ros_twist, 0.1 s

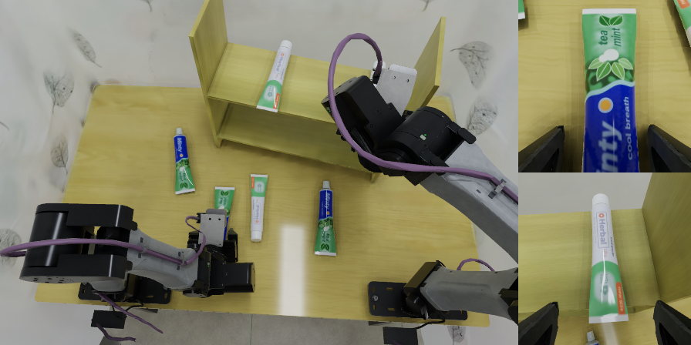R 281 -175 317, 75 -20 -64, -26 -97 0, 64. L 133 126 15, 73 -2 -68, 0 -100 3, 56. Camera -102 2 893, 41 4 -91, 5 -100 -2

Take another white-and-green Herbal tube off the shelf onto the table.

right_twist: {linear: {x: 0.045, y: -0.015, z: -0.031}, angular: {x: -0.05, y: 0.02, z: -0.03}}
right_gripper: {position: 0.065}
left_twist: {linear: {x: 0.002, y: -0.005, z: 0.002}, angular: {x: -0.01, y: 0.02, z: 0.00}}
left_gripper: {position: 0.056}
